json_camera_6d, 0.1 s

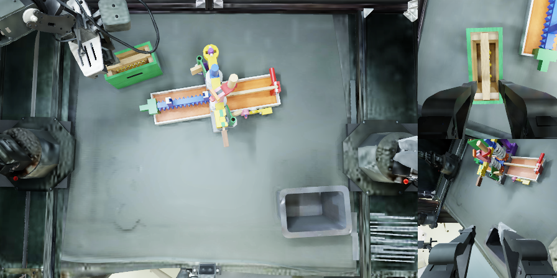R 293 18 376, -70 4 72, 65 -40 65, 32. L -221 -197 584, 27 -3 96, 30 95 -5, 26. Camera 717, 0 -7 -100
{"right": {"position": [0.293, 0.018, 0.376], "rotation": [-0.311, -0.916, -0.252, 0.647, -0.399, 0.650], "gripper": 0.032}, "left": {"position": [-0.221, -0.197, 0.584], "rotation": [0.917, -0.303, -0.261, 0.299, 0.953, -0.055], "gripper": 0.026}}

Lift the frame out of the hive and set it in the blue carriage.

{"right": {"position": [0.291, 0.020, 0.381], "rotation": [-0.326, -0.917, -0.228, 0.660, -0.394, 0.640], "gripper": 0.032}, "left": {"position": [-0.219, -0.199, 0.603], "rotation": [0.911, -0.330, -0.246, 0.321, 0.944, -0.078], "gripper": 0.025}}
